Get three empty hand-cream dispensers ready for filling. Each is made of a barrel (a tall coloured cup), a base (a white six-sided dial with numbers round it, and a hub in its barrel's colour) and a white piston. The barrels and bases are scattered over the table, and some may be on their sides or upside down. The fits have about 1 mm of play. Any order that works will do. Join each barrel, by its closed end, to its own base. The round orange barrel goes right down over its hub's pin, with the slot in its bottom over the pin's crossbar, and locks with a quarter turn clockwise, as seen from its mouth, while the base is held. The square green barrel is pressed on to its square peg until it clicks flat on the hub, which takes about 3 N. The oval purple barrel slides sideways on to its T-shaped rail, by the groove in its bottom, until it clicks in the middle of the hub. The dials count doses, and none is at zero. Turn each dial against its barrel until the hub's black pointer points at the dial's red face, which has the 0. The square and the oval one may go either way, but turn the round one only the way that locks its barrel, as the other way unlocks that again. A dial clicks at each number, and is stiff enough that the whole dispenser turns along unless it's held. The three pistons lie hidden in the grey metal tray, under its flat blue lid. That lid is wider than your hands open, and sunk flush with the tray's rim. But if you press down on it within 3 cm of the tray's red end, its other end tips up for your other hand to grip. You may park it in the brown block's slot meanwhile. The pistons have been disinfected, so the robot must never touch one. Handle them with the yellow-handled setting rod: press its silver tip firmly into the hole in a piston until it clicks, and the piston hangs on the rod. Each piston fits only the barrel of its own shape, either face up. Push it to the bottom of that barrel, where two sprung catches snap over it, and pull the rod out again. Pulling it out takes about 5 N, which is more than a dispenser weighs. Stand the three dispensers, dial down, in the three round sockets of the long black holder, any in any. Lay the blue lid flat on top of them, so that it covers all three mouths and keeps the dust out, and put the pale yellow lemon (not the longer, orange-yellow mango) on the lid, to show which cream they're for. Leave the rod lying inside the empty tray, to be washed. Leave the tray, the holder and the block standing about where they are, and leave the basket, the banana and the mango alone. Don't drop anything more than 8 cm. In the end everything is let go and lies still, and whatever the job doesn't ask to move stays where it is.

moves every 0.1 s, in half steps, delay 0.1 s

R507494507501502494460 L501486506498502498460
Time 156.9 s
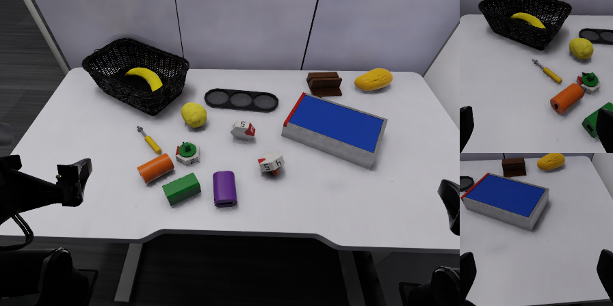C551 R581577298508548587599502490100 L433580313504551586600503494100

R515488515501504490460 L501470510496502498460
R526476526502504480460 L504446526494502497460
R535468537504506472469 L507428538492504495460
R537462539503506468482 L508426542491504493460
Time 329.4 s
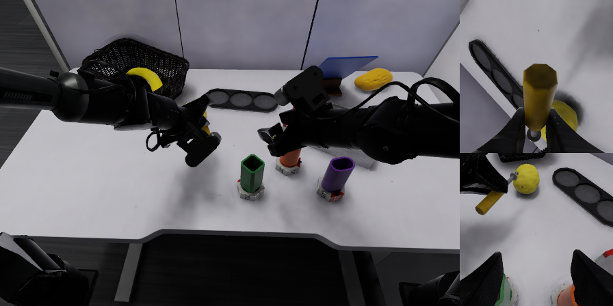C551 R518594345447556564574494567055 L485612363540568561429565473016

R510486499533484489500 L579454507503516462490
R514486497539482487500 L588448500500520456490
R514486495541480486500 L592442494498524452490
R516484495541480484500 L589438488496524452490
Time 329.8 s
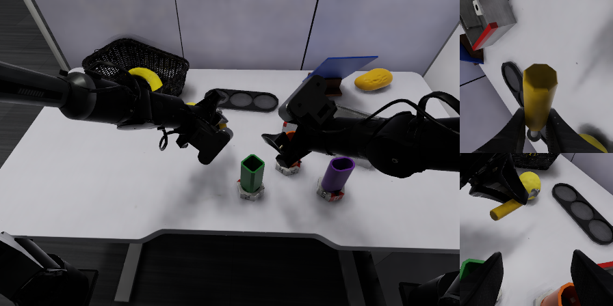C551 R519593343444549566565477572055 L497609362557561555441577477016

R515482493543482484500 L585438483494524452490
R515482491545480482500 L576436477492524455490
R515482489545482482500 L572434474490526455490
R515482487543484484500 L564432468490526455490
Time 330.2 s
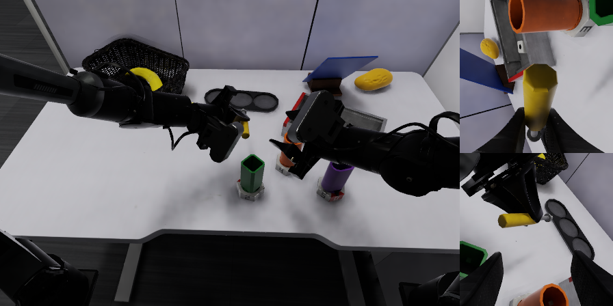C551 R522592341440540569553455572055 L509604357577548542458588477016

R515482485545484482500 L557430465488526455490
R517480483545484482500 L547432466489524461490
R517480483545486482500 L540436471489522465490
R516480481544486480500 L530444479494518472490
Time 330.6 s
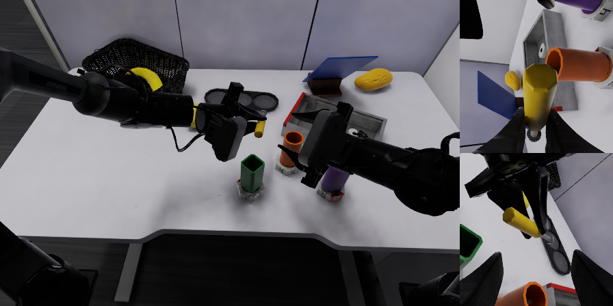C551 R525590337436529571539432562055 L517596349591532526475593472016

R516480479546488480500 L523452488496514478490
R516480477547490482500 L516462497501508486490
R516480479543490482500 L510468503503504490490
R513482487531494489500 L509472507505500494490
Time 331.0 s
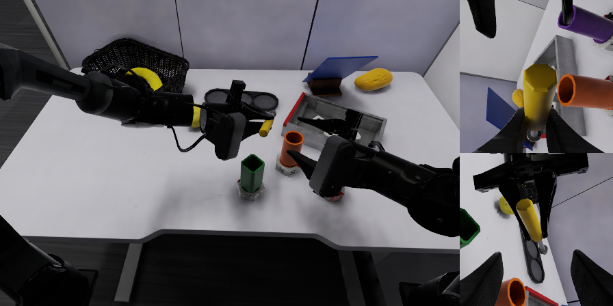C551 R527588332434520572525415546055 L519594347594527520480593469016

R507484491529496489500 L507474509505500494490
R501486492529494489500 L507476509505500494490
R496488500525496492500 L507476511505500494490
R491492509520498494500 L507478509506500496490
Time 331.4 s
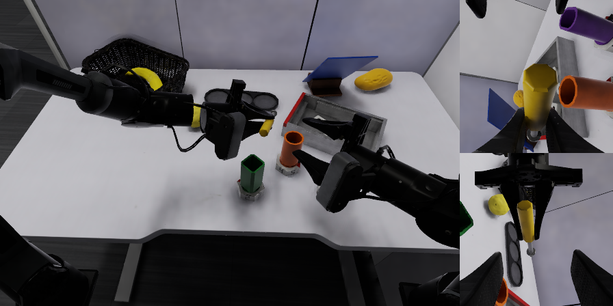C551 R528586330432513572518407533055 L519593347595526520481593470016

R491496513512500497500 L505482508
R491498515506502499500 L502490504
R489498517 L500494502
R489496517 L500496502
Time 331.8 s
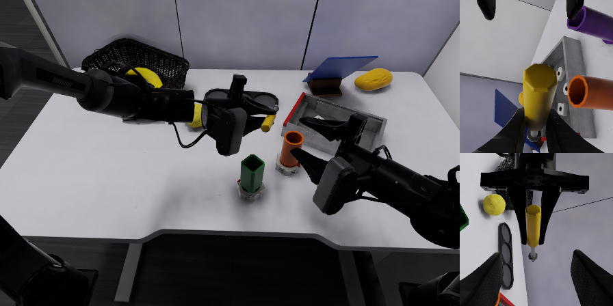C551 R526587331432512572515406530055 L520591348595524520482594471016

R491490515
R495490512
R497490510
R497490510
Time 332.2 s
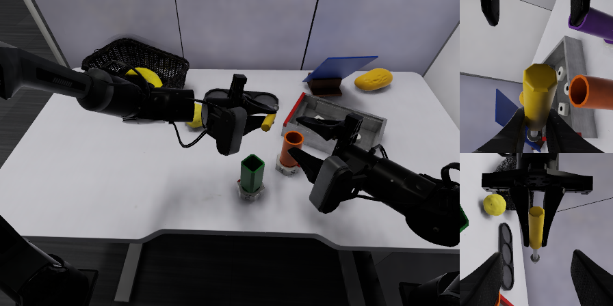C551 R526587332432512572515406530055 L520591348595524520482594471016

R497490510
R497492508
R498496504
hold
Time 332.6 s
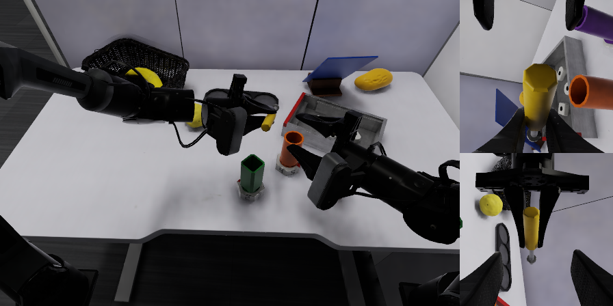C551 R525586333432510573516406529055 L520591348595524520482594471016

hold
hold
hold
R490502505500498500482
R483502510500498500482
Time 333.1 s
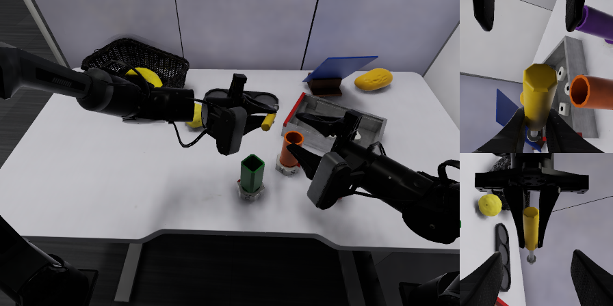C551 R525586333432510573517406529047 L520591348595524520482594472016

R467502519498498502491
R460504524
R464504521
R472504520
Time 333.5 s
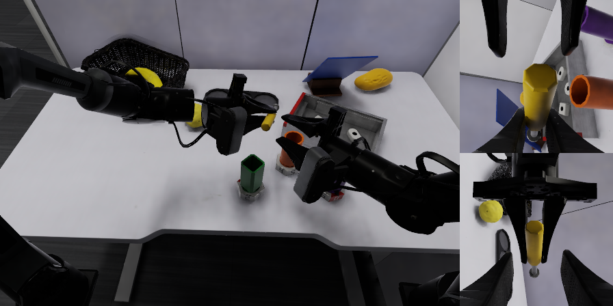C551 R520587336431511572517406530039 L520591348595524520482594472016

R477502518
R481502516
R485502513498498500500
R487502513
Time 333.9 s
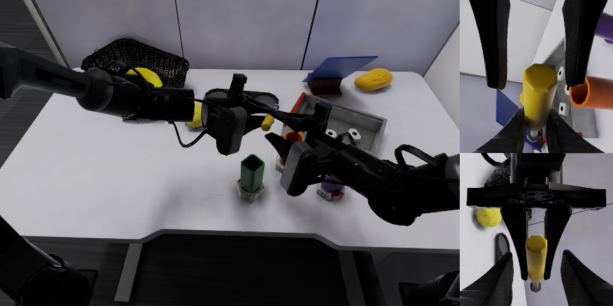C551 R516587339431510572517406530039 L520591348595524520482594472016

R491502509
R491504507
R489506507
R489506507
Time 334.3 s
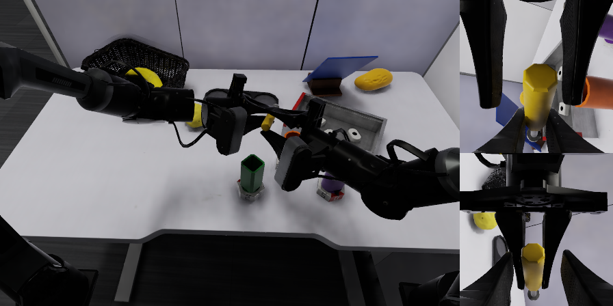C551 R514587341431510572517406530039 L520591348595524520482594472016

R494506504
R498506502
R500506498
R500506498
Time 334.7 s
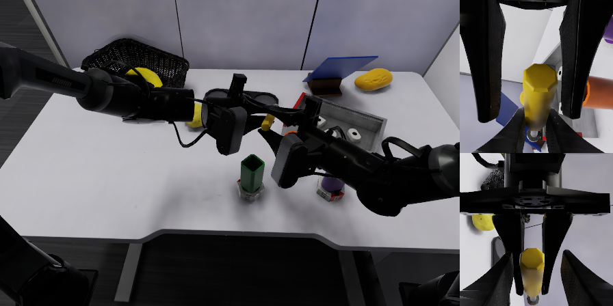C551 R513587342431510572518406530039 L520591348595524520482594472016

R500506498
R500506498
R500506498
R500504498
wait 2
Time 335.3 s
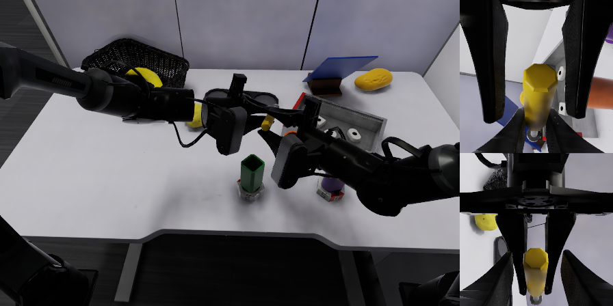C551 R513587342431511571517406531039 L520591348595524520482594472016

hold
hold
R500500500502500500461
R500500500502500500461
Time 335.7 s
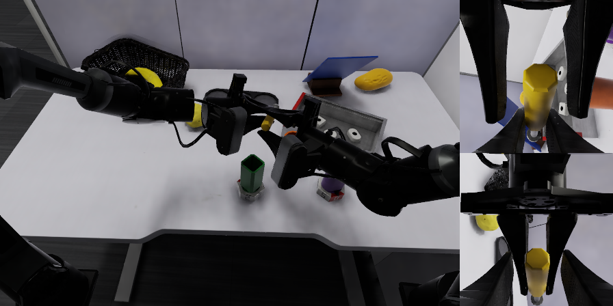C551 R513588342431511571517406531023 L520591348595524520482594472016

R500500500502500500477
R500498500502500500485
R500498500502500500485
R502498500500500500485
R502498500
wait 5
L500500500498500500519
L500500500500500500519
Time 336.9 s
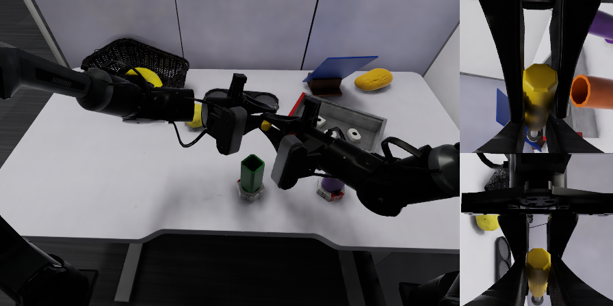C551 R513588342431511571517406531016 L520591348595524520482594472018

L500500500500500500514
hold
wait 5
L490498497
L482496496
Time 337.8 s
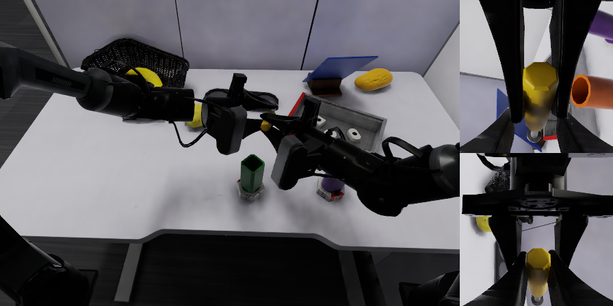C551 R512587342430511571516406531015 L520590348595524521482594472033

R506502505496504504490 L467494491496500498500
R511500511493506507490 L458494482494500499500
R520500518483512513490 L464490473487498493500
R528500526475516518490 L475486468483496489500
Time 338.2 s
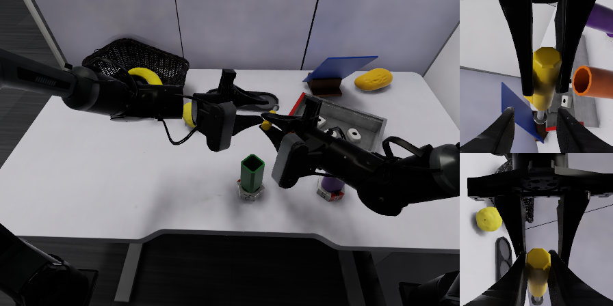C551 R513588342431512572519408533015 L515588349595523523484594471033

R535498529470520525490 L499486468472492482500
R539496533468522529490 L518484470466488477500
R539492535469522531490 L530484473462484475500
R539490535471524531490 L532486473460484473500
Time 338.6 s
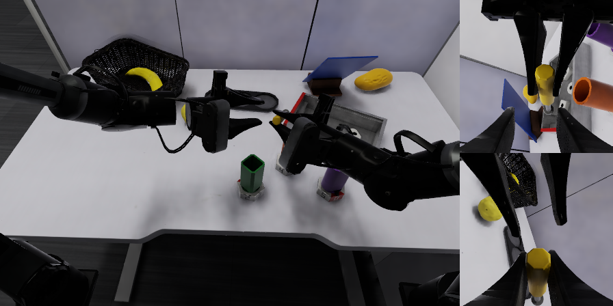C551 R520589347438517577537420547015 L515585345595517527496590457033

R537488533471524531490 L526494478458482476500
R537490531473524532490 L520500480456480480500
R541494529473524532490 L517508483456480482500
R541496529473524532490 L513512483456478482500
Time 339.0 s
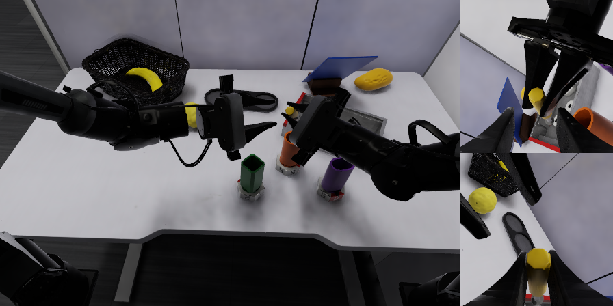C551 R526588351445521581553434553015 L519583342594512533511580441033

R540502527471524531490 L509518483456478484500
R538508525470524529490 L504522482455478486500
R538514523470524529490 L498528482455478486500
R538516523472526528490 L494532482455478488500
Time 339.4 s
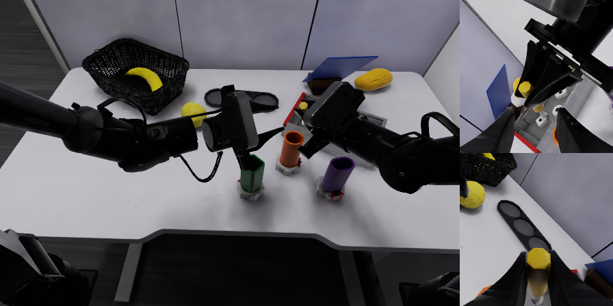C551 R533591354453527584570454554015 L521585339590512542526563426033

R540516521472526528490 L490538481455478490500
R540516521472528528490 L486540479455476490500
R542516518472528528490 L482546477457476492500
R542516517474528528490 L478548478457476494500
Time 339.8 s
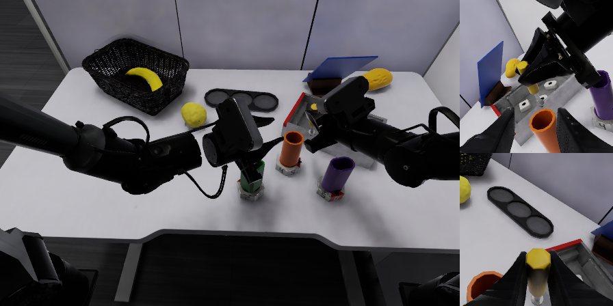C551 R540595356462535585584474548015 L520590337585518550540542418033

R539514515476528528490 L472552478457474494500
R537512513478528526490 L468556477457474496500
R527506512484522519490 L464556477460474497500
R519502510489516515490 L464552479464476499500
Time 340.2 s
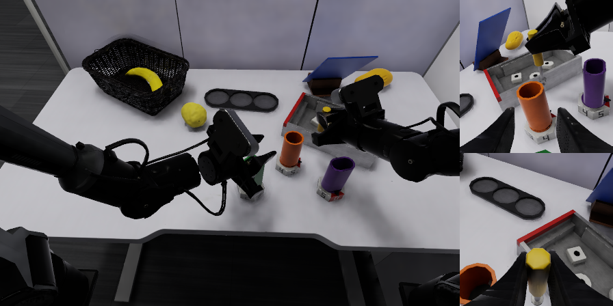C551 R547599357470543585593494537015 L516597334577527557553521418033

R513498509495510508490 L468546481470482499500
R507494509499504506490 L472538482478486500500
R503492510 L477532484482488500500
R499490508 L481526486486490501500
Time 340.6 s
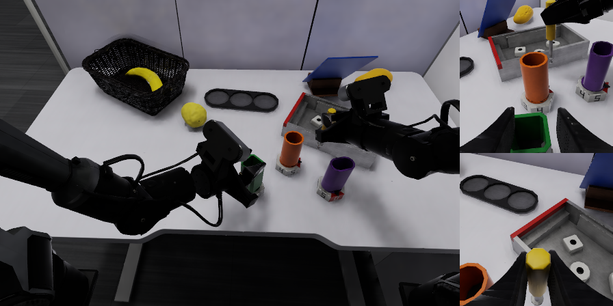C551 R550600358472546584595501530015 L511604331571536561563507423033

R497490508 L483524487488492501500
R497490508 L483522487490494501500
R497490506 L487518489492496503500
R497492506 L487516489492496503500
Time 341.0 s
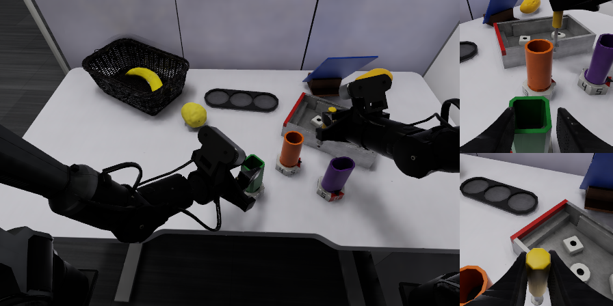C551 R550599358472545585595501531015 L509606330568539562567503426033

R498496502 L487518489492496503500
L487518489494498503500
L489514491
L493512493
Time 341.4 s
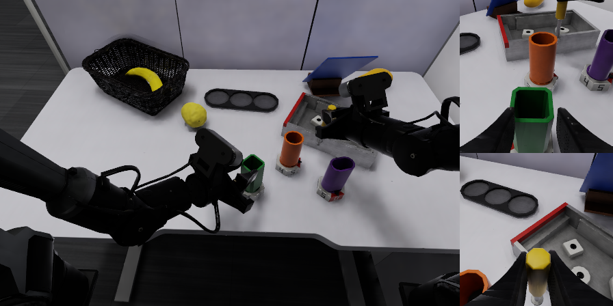C551 R549599359472545585595501531015 L507608330566541563569501427033

L495508492
L495508492
L495508492
L495508492
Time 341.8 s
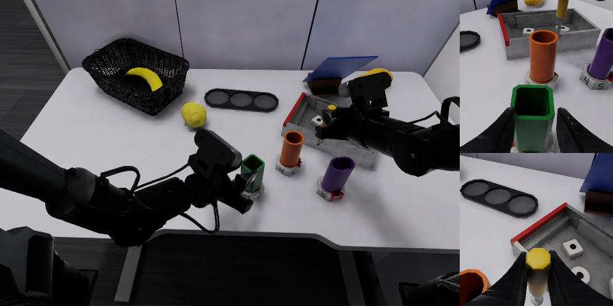C551 R549599359472545585595501531015 L507608329566542563569500427033

L497506494
hold
hold
hold
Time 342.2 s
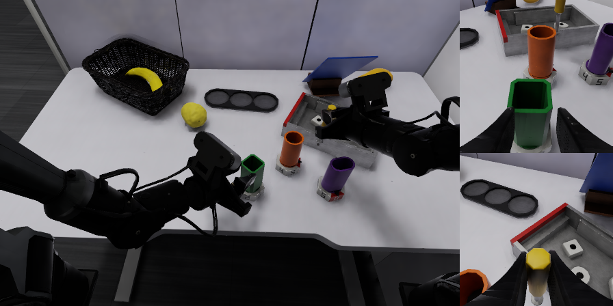C551 R549599359472545585595501531015 L507609328566542562568501427033

hold
R501490506504502500490 L500500502500498500528
R501478512506502501490 L500500502500498500528
R504450522514504505490 L503506508500498500514
R505430530519506506490 L507510513
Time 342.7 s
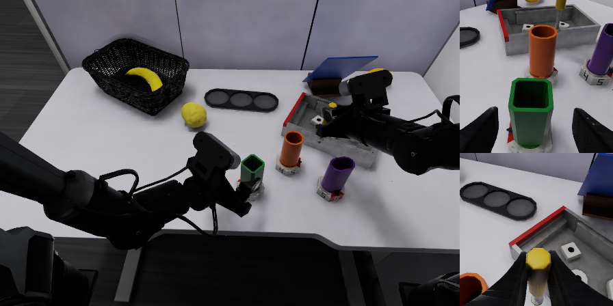C551 R549597360472543586595500531015 L507609329566542562569500427060

R504444524514504505490 L507510511
R511444531514508505490 L516518519
R516442541512510505490 L524526526
R515454535510508505490 L524518522
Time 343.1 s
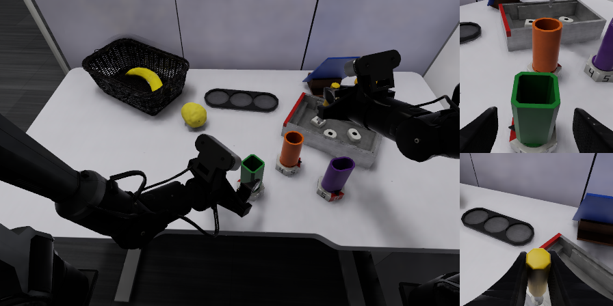C551 R549587364473534590596499529015 L507613330564544563569501428060

R520480546502510504490 L526518520502502496500
R523504562496512500490 L526524522
R524532570488514499490 L524522520
R526554570484514497490 L519514514
